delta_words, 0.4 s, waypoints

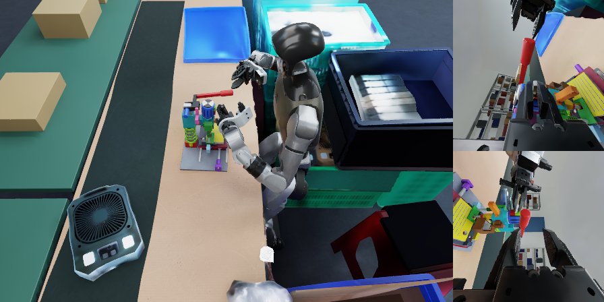R 27 701 856, -56 -1 -83, 0 -100 1, 34. L -16 735 765, -27 12 96, 36 93 -1, 5. Camera 948, 0 79 61, 100 0 0

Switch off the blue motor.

R down 1 near 1 tipaway 0 close 1 L right 1 down 3 tipleft 7 close 5
